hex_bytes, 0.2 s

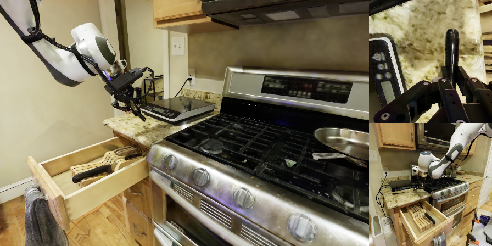R -201 220 731, 36 88 30, -73 46 -50, 18. Camera 320, 1 34 94, 100 -2 0

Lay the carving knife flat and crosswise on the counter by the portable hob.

7FD6BE8C38A2770684FED
